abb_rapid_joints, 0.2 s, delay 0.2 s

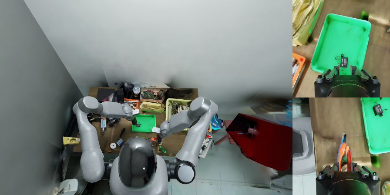R joints -139 -68 53 118 87 -21 6, 295 -136 95, 2 15 -99, 99 -16 -1, 31. L joints -30 -69 112 -90 -86 27 10, 451 45 84, 6 -25 -97, -97 -23 0, 29. Camera -91 -21 1475, 51 -1 -86, 0 -100 2
T_ROB_R: MoveAbsJ [-138.6,-68.3,52.6,118.0,86.5,-21.3,6.0], vmax, fine, tool0;
T_ROB_R: g_MoveTo 30.5;
T_ROB_L: MoveAbsJ [-29.6,-68.9,111.7,-90.0,-85.9,26.7,10.4], vmax, fine, tool0;
T_ROB_L: g_MoveTo 28.6;

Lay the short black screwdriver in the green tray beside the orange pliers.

T_ROB_R: MoveAbsJ [-139.9,-73.2,56.2,109.8,85.5,-21.4,-0.4], vmax, fine, tool0;
T_ROB_R: g_MoveTo 17.3;
T_ROB_L: MoveAbsJ [-32.7,-63.1,114.2,-97.8,-91.9,26.5,2.7], vmax, fine, tool0;
T_ROB_L: g_MoveTo 28.4;
